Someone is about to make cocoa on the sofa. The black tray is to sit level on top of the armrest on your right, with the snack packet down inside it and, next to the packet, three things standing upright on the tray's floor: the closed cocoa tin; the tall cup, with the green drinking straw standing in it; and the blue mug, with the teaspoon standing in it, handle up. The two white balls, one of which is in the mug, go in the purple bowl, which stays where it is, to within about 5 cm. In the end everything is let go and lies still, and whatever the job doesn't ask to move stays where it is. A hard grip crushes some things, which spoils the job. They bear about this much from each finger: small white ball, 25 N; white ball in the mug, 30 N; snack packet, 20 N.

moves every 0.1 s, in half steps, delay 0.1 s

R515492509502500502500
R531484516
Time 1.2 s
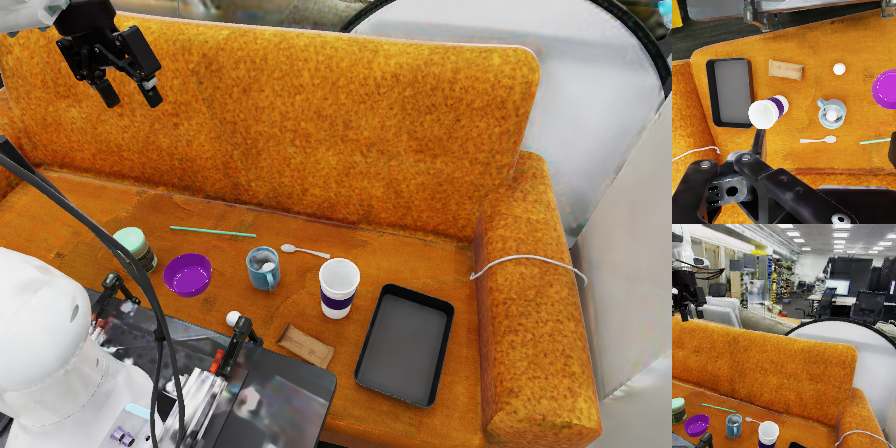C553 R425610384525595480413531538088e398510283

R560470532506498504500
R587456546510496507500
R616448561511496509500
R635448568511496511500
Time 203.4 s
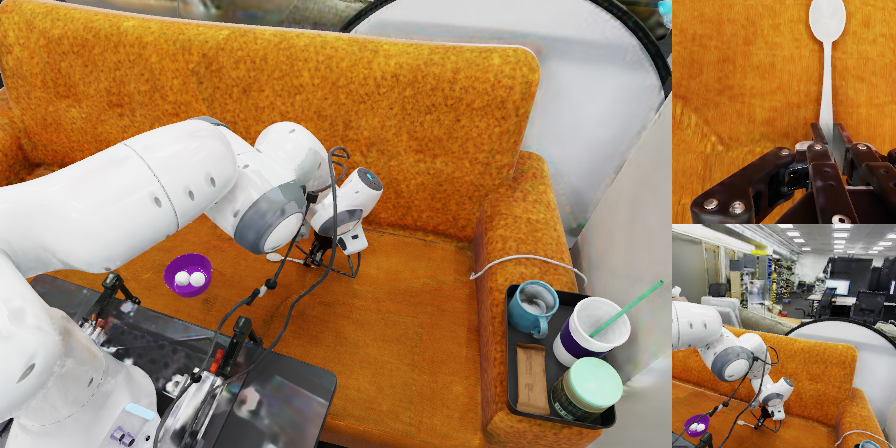C553 R476766419456590496518513598012e461618356

R560394553496476468490e474396556
R564396555495474464490e469394562
R570396555495470458490e465392568
R576396558493468453490e459390573
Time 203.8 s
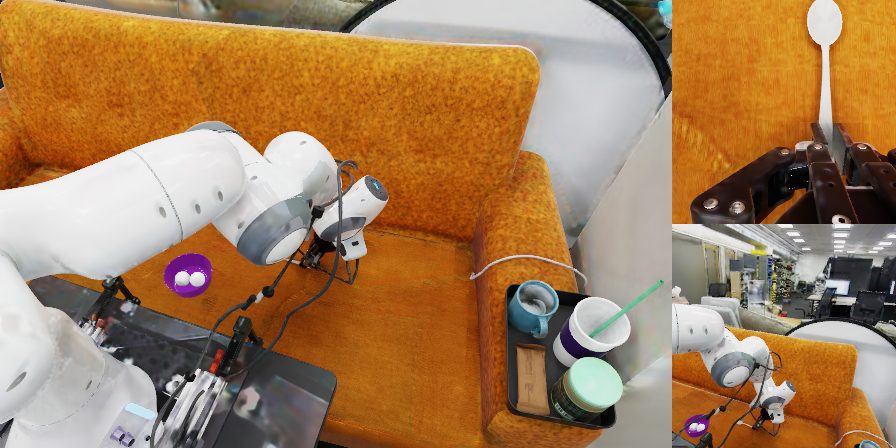C553 R473766419449586500522513597012e464619353

R582398558492464447490e454386581
R586398560490460443490e448384586
R590400561488458439490e445382590
R596400561489458437490e443380594
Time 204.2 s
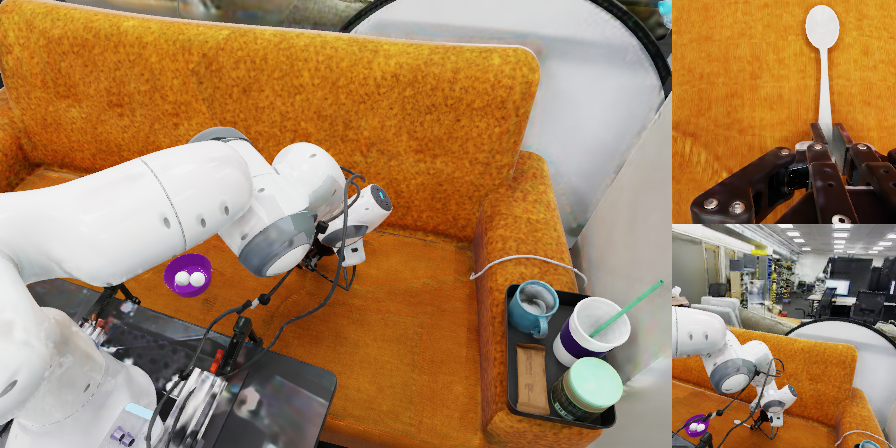C553 R470765418444582503525513596012e466620351

R602400560487456435490e441378598
R608398562487454431490e439376600
R611406550485454431490e439376600
R616400563485454427490e434374605
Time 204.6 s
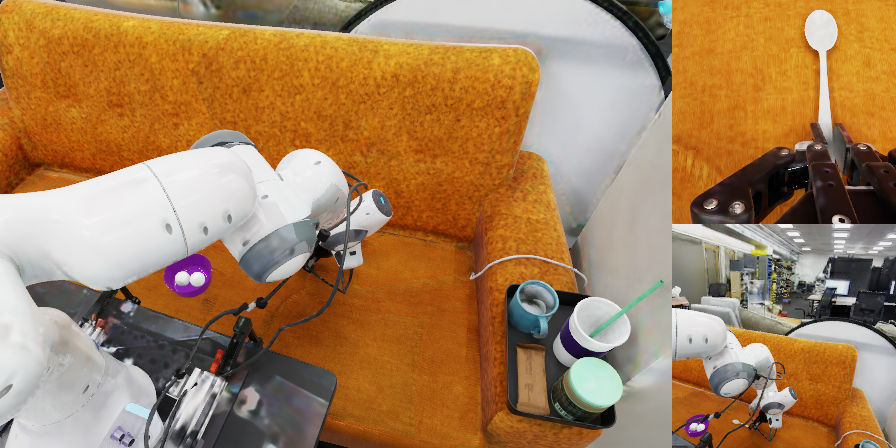C553 R468765419441580505525512596012e467621350

R620406555485456429490e439378600
R628400564485456425490e436374604
R633408552483456425490e436376604
R636402564486456423490e434372607
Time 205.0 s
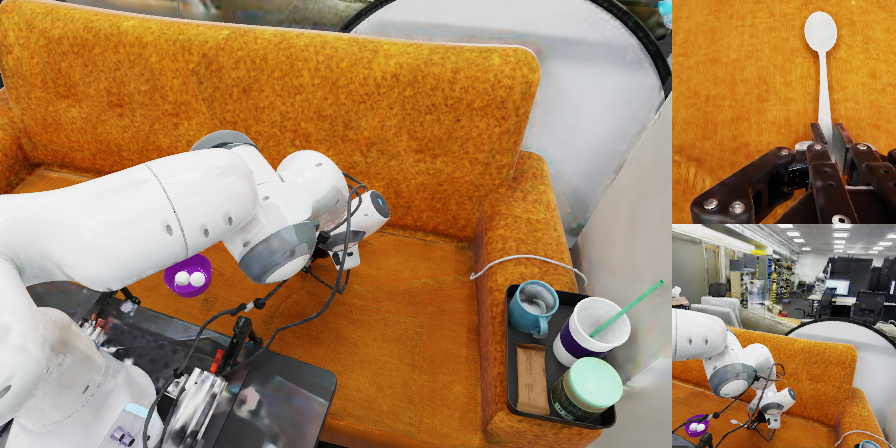C553 R466764419438578507525512596012e467621349

R636408556482454420490e430374611
R636404566484454419490e430372613
R639402568484454419490e427370615
R634412554478450414490e423372621
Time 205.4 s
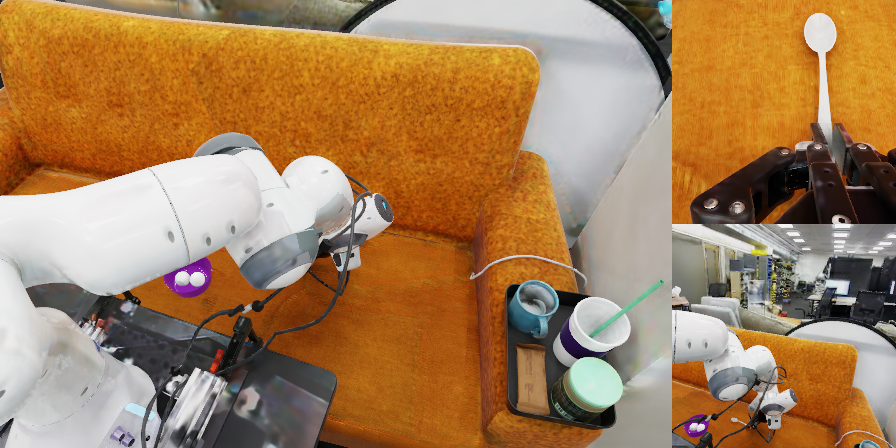C553 R466764417437577508526511596012e468621348

R631408570480452414490e419370624
R636410564480454416490e423374619
R638412564480452414490e421374621
R641408571482454414490e453378595
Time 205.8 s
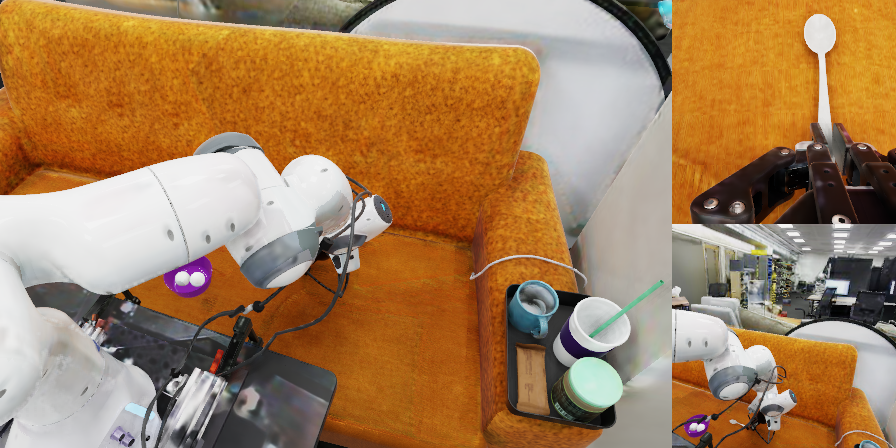C553 R465765416436577507524512596012e468620348

R642402581482456414490e451376599
R644412565478454412490e449378599
R641408579482458412490e446376604
R642404587488468423490
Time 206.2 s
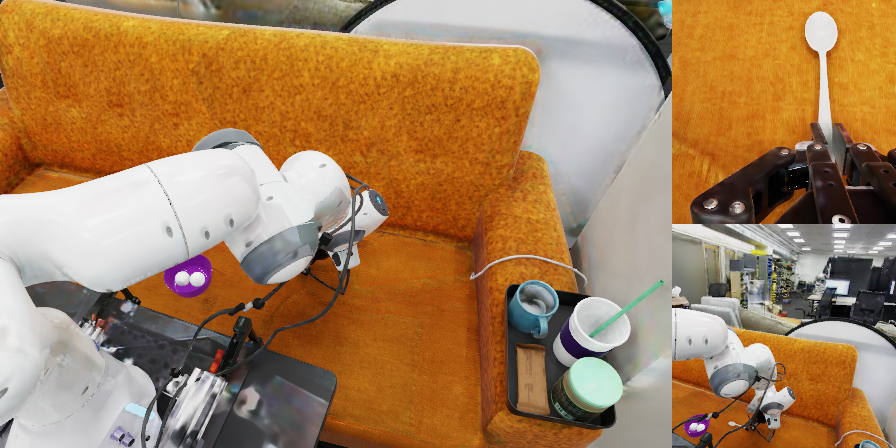C553 R465765415446584493512516598012e466618351

R644400589502486442490
R646398591511496457490
R646398593515502465490
R646396593515504465490
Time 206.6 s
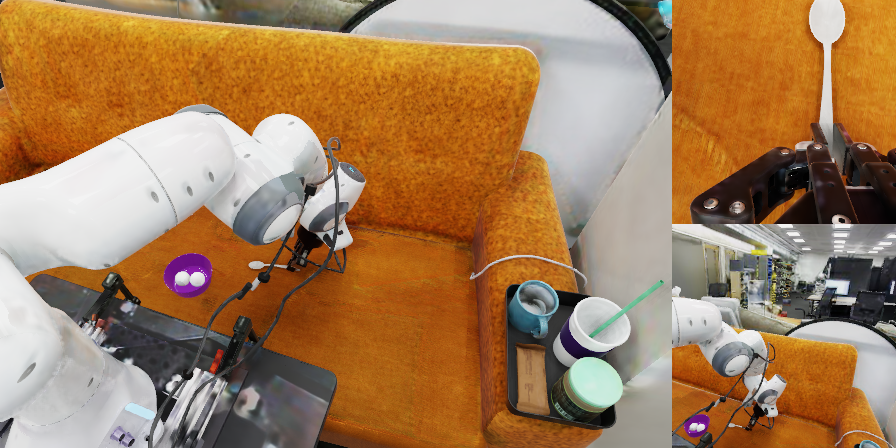C553 R466765415456588484506521598012e461614358

R641394595514504467490
R637394594514502467490
R637392598514502467490
R637390600514502469490
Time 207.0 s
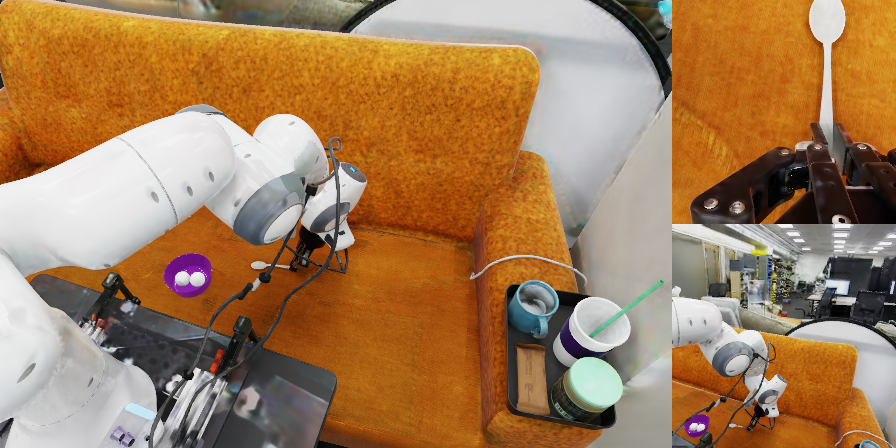C553 R467765415457589484506520598012e461614358

R500500500500500500490
hold
R504490504
R515482513
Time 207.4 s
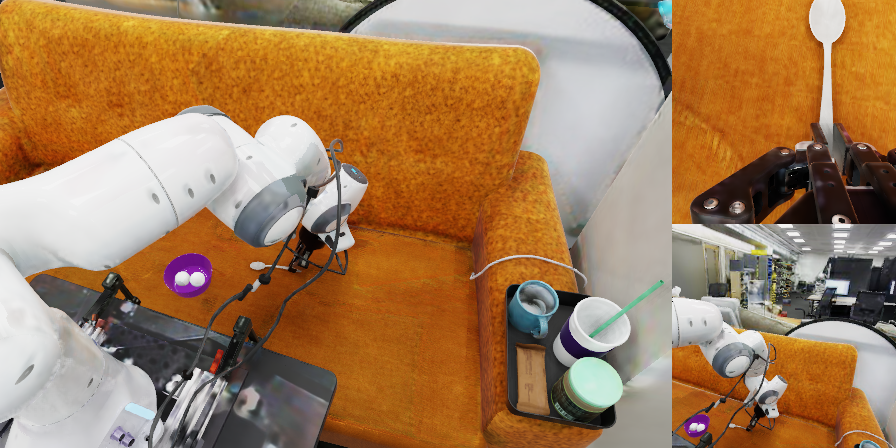C553 R466765414454587484507522597012e462614357

R526474522503496490490
R536466531505494486490
R545466539506490478490
R555474544508488471490
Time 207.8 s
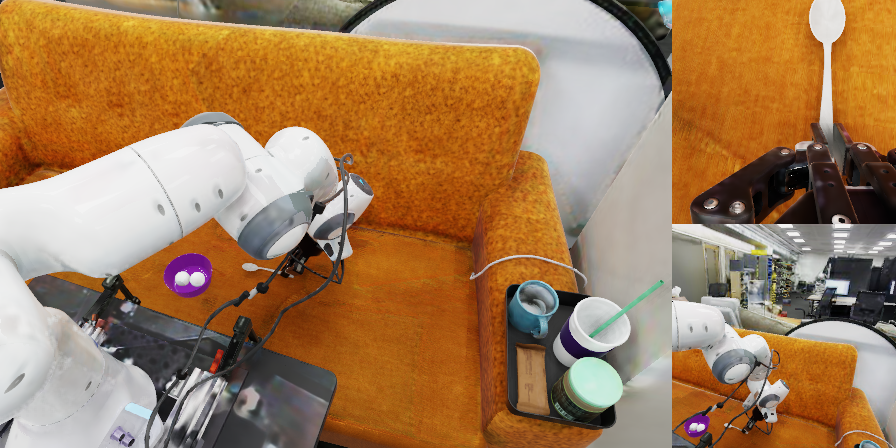C553 R461764409444581483508525596012e464616354

R568466553510486467490
R587466569513486457490
R610460584516484449490
R627458598520482441490
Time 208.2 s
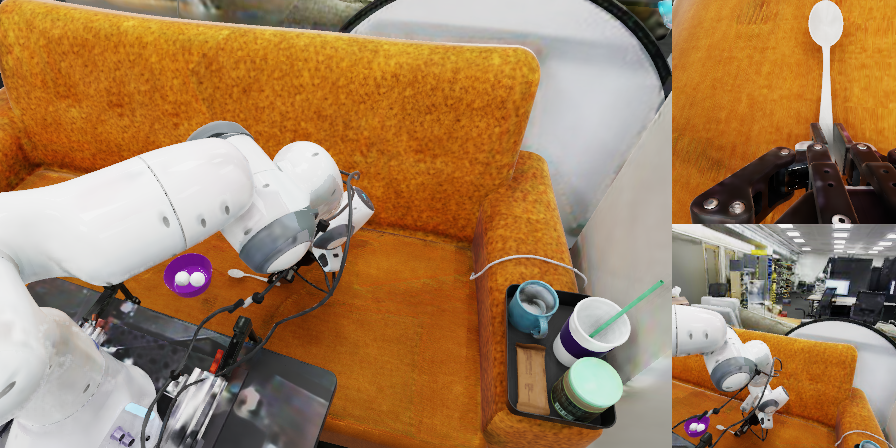C553 R452763403433572481507531595012e466618351

R641468605523480434490
R651478607524480426490
R664478616526478420490
R710392676535478406490e487334571
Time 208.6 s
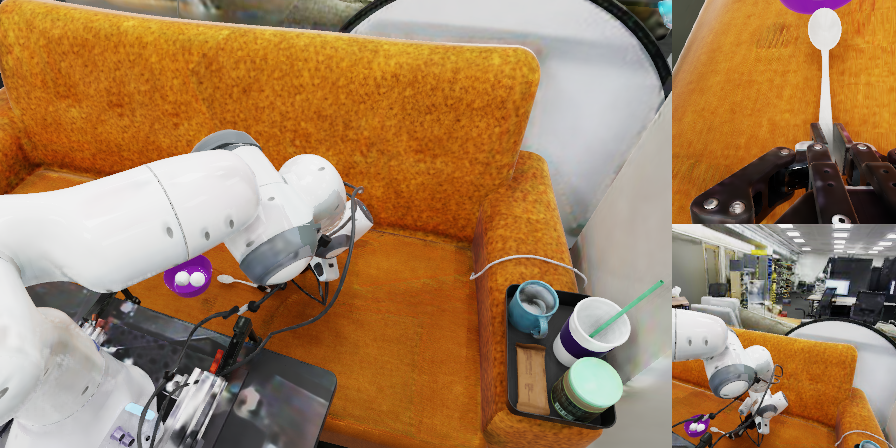C553 R447763399430568479503532595012e467619349

R750308731545484401490
R500500500500500500490
R500500500500500500490
R512498507
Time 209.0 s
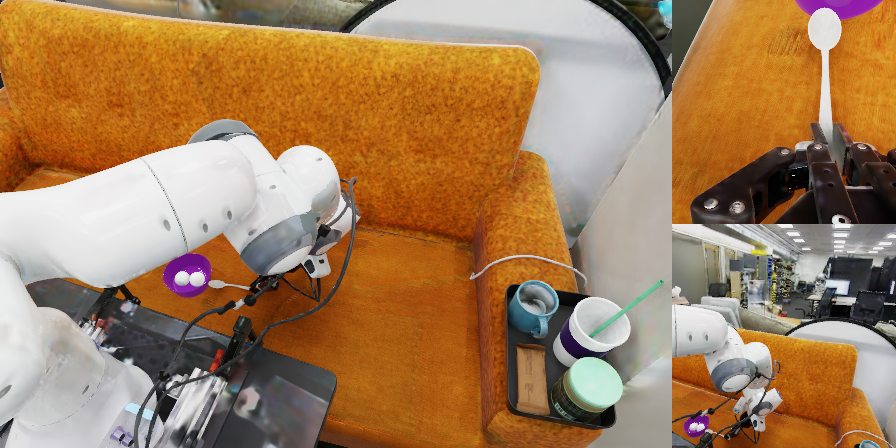C553 R441763397430567475498533594012e467618350

R534498523503500490490
R546498527505498484490
R563488539507498480490
R579498544508498475490
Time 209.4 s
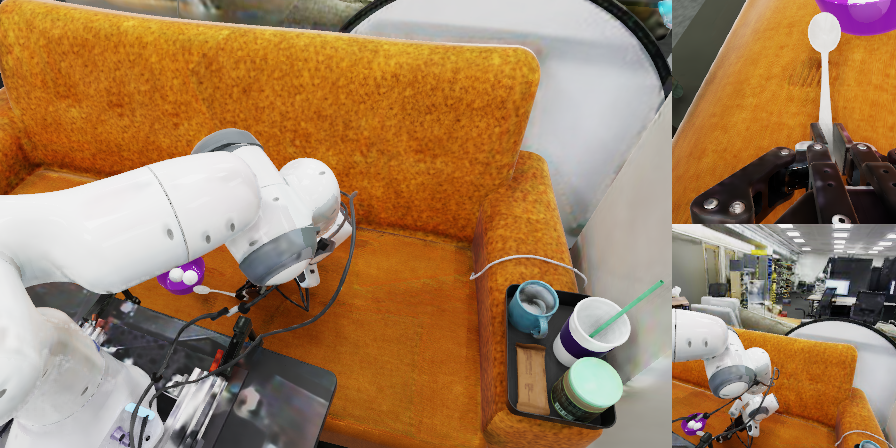C553 R433762392424559474496536593012e468620349

R585498548508498473490e496466522
R653440601519498459490
R719380656528498446490
R715352654528498446490
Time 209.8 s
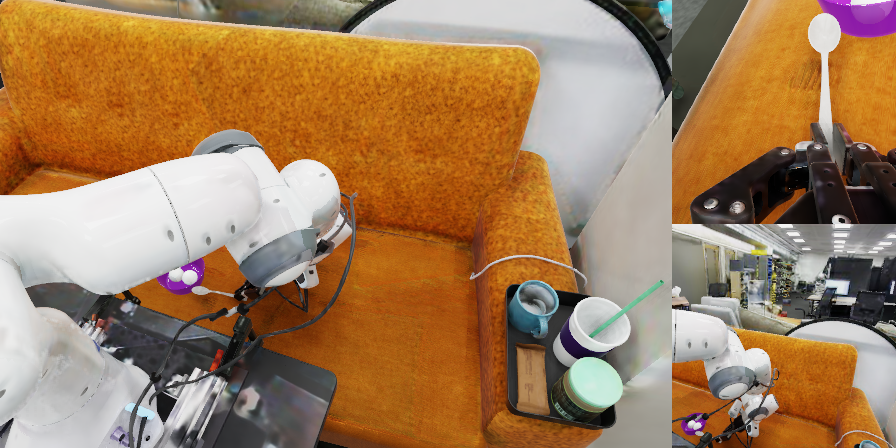C553 R434762393425561474496535594012e468620348

R500500500500500500490
R500500500500500500490
R514510505
R514510507
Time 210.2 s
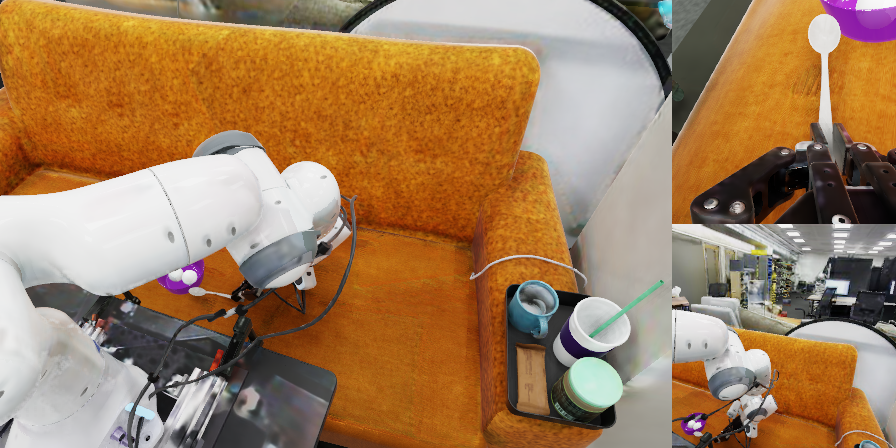C553 R431762391423558474495535594012e468620348

R514510507e494508504
R510510503
R504510500
R502510498
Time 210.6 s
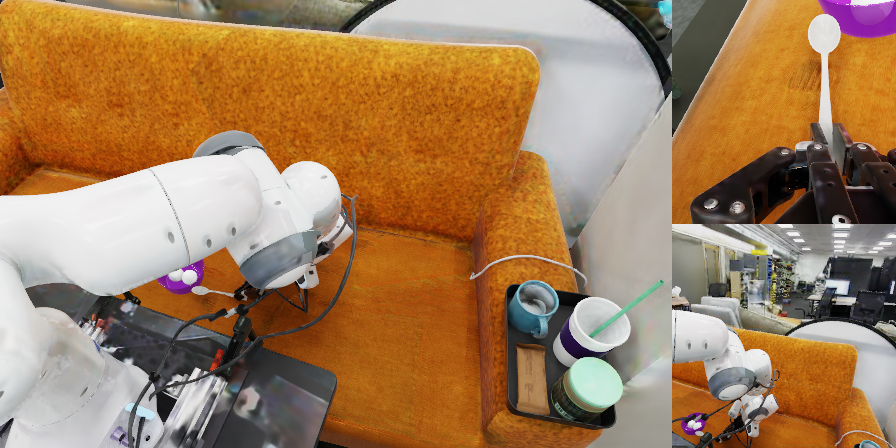C553 R433762392424559474495534594012e468620348

R502510498
R500510498
R496510496
R490510493
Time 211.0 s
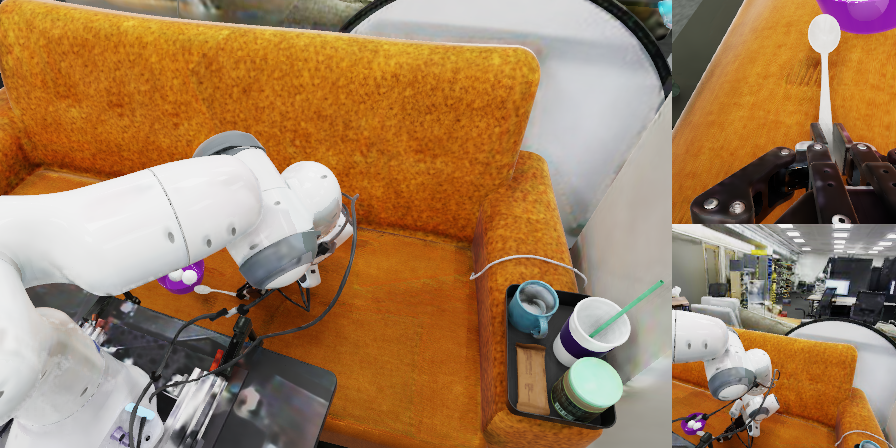C553 R435762393424560475496534594012e468620348

R487510491
R487510489
R487510489
R487510489
